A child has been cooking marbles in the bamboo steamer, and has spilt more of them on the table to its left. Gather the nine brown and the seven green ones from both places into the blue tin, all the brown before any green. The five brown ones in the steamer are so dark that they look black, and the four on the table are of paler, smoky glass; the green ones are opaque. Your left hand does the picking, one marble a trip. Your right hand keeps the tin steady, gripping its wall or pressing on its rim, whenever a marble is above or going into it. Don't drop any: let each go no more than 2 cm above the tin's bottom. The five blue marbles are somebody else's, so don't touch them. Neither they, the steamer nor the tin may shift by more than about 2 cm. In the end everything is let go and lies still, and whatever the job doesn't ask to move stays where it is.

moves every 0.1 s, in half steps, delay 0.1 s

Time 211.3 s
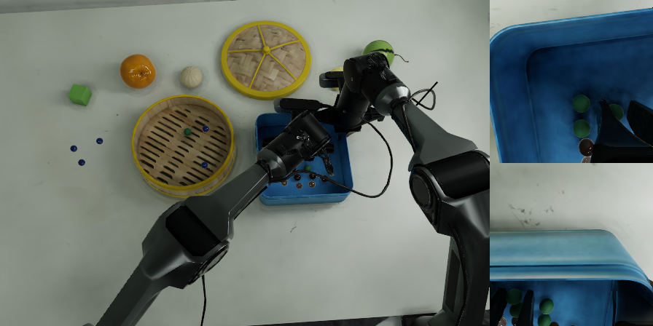C569 R553708345501600492600500505003 L527710336502596527600501491022

L502506498
hold
hold
hold
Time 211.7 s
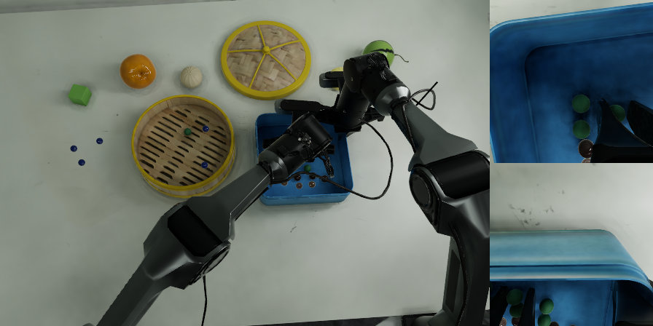C569 R553708345501600492600500505003 L527711336501596527600502491022

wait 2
L498480500502500498500
L498458500
L492432501504502496500
L486408503505504493500
L472398507503504494500
L458406506502506496500
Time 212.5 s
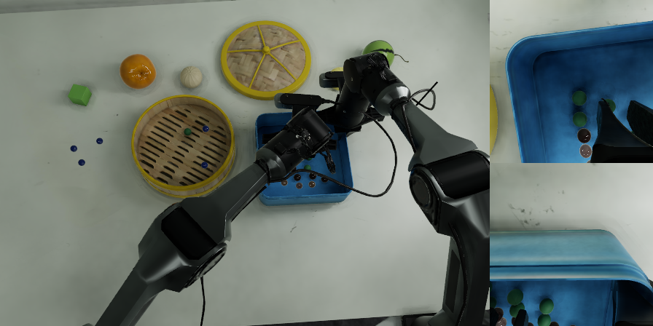C569 R553708345501600492600500505003 L526704336502596529600501491022

L438428506496506498506
L424442505494506501506
L414464506490508501500
L408478506488510503500
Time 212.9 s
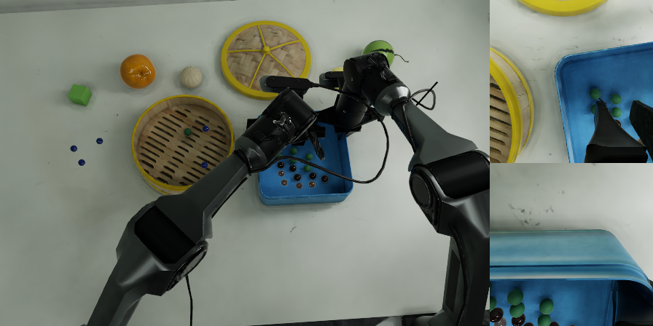C569 R553708345501600492600500505003 L518691338504596529599500488028

L410486506488510503500
L410490506488510501500
L410492506488510501500
L412492506488510501500
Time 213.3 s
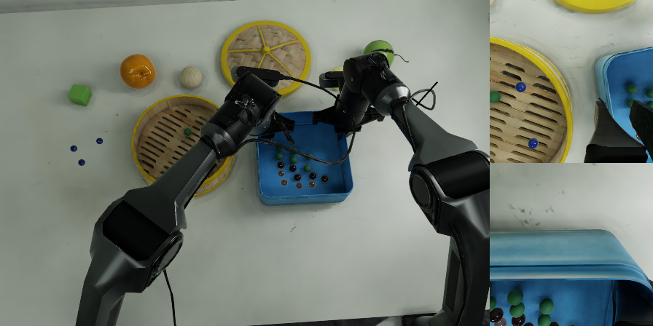C569 R553708345501600492600500505003 L503689340503597523599501483028

L410494506490510501500
L410496504490510501500
L412498504490508499500
L412500504490508499500
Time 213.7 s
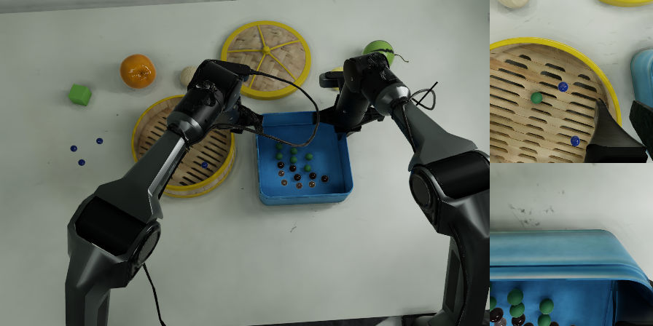C569 R553708345501600492600500505003 L489690342502598518598502479028

L416504502492508499500
L426504501494506499500
L444502499494506499500
L458506500496504498500
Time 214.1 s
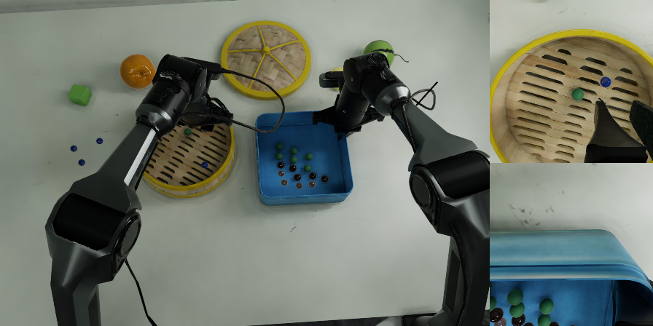C569 R553708345501600492600500505003 L475691343501599513597502476028

L468510499
L474514496496502496500
L480512498
L482508502
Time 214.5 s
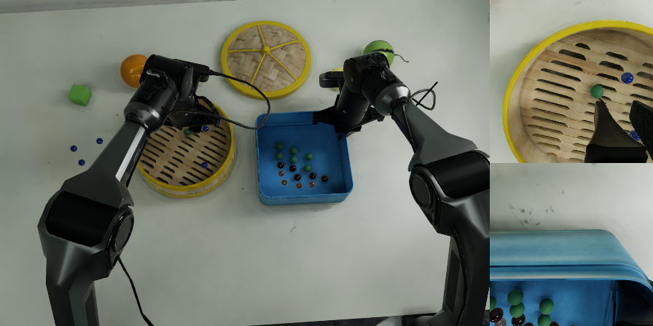C569 R553708345501600492600500505003 L470694343501600510597502474028

L486508501
L492510503500500496500
L496512502
L498516500
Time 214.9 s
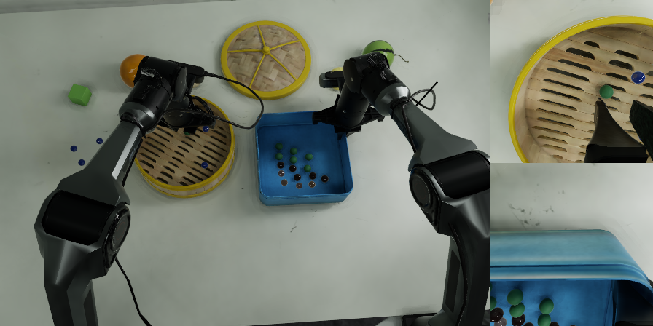C569 R553708345501600492600500505003 L468695343501600509597502474028

L500516500
L500512500
L498508500
L498506500
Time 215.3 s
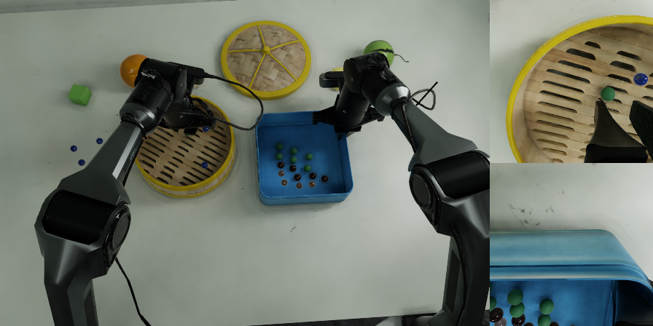C569 R553708345501600492600500505003 L468696343501600510597502474028

L500506500
L500504500
hold
hold
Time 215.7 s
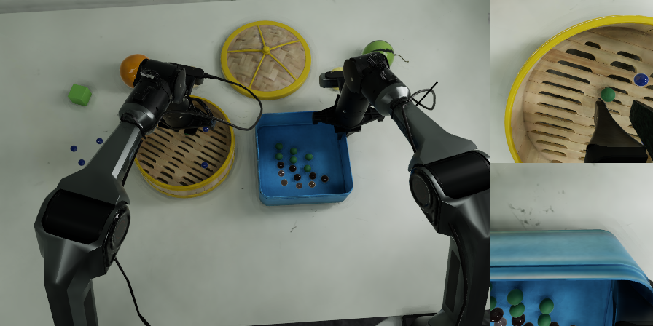C569 R553708345501600492600500505003 L468697343502600509597501474028

hold
hold
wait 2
L500512502
L501520506
